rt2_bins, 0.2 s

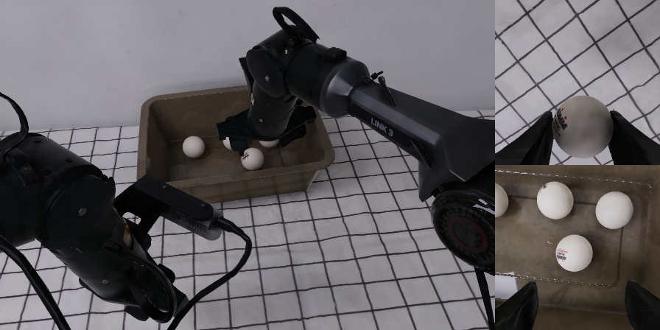R 493 0 95, 37 10 -92, 23 -97 -1, 61. L 232 146 118, 14 -3 -99, -51 -86 -5, 39. Camera 19 16 544, 69 1 -73, -2 -100 -4

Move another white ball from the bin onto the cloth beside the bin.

0 129 128 121 127 127 125 96 129 128 128 127 128 128 170
